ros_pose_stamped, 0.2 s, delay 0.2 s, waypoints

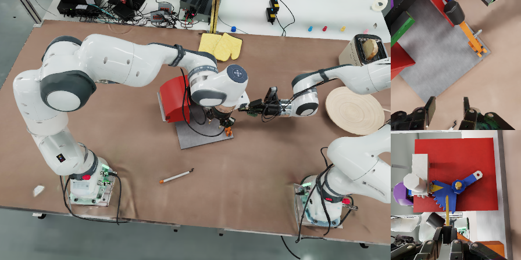R 343 -160 117, -11 99 -1, 2 -1 -100, 13. L 203 -28 201, 2 11 -99, -38 -92 -11, 40. Camera -283 28 1110, 44 3 -90, 9 -100 1
right_pose: {position: {x: 0.3433, y: -0.1601, z: 0.1171}, orientation: {x: -0.709, y: -0.044, z: 0.031, w: 0.703}}
right_gripper: {position: 0.0135}
left_pose: {position: {x: 0.2029, y: -0.0283, z: 0.2011}, orientation: {x: -0.980, y: 0.192, z: 0.002, w: 0.057}}
left_gripper: {position: 0.0401}

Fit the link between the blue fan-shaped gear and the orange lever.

right_pose: {position: {x: 0.3388, y: -0.1291, z: 0.1005}, orientation: {x: -0.709, y: -0.040, z: 0.036, w: 0.703}}
right_gripper: {position: 0.0000}
left_pose: {position: {x: 0.1288, y: 0.0101, z: 0.1834}, orientation: {x: -0.957, y: 0.280, z: 0.047, w: 0.059}}
